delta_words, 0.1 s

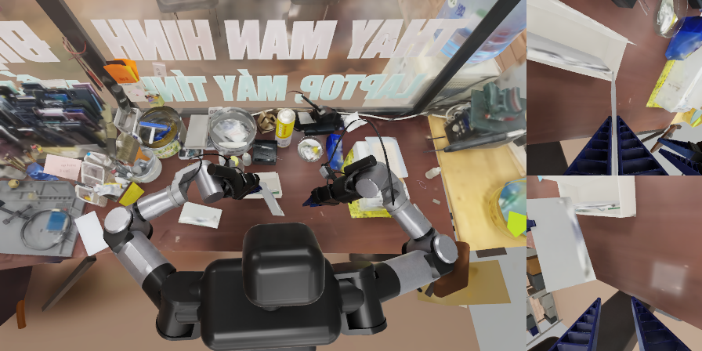R 166 1063 234, -59 81 -3, 80 59 6, 36. L -15 1069 296, 53 83 18, 71 -55 44, 8. Camera 1262, 0 95 31, 100 0 0

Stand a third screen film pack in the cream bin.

R right 46 up 3 away 1 tipright 3 close 12 L left 9 up 4 away 4 tipnear 4 ccw 12 tipleft 5 close 8
